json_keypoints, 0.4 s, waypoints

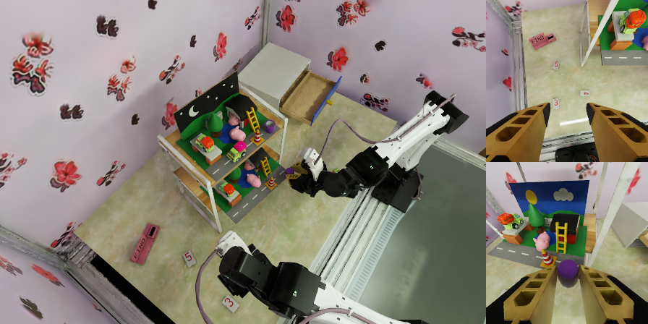R 270 -3 213, 91 9 -40, 9 -100 -3, 28. L 240 315 251, 56 -10 -82, -17 -98 0, 52. Camera 119 448 1024, 31 -42 -86, -81 -59 0
{"right": {"points": [160.8, -13.4, 260.6, 268.2, 21.0, 213.2, 272.2, -26.4, 211.9]}, "left": {"points": [172.4, 327.2, 349.1, 234.0, 279.5, 251.0, 246.4, 350.4, 250.7]}}

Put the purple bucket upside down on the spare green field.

{"right": {"points": [183.3, -13.2, 234.8, 293.6, 14.9, 192.3, 296.5, -22.3, 191.7]}, "left": {"points": [172.4, 327.1, 349.0, 233.9, 279.4, 250.8, 246.3, 350.3, 250.6]}}
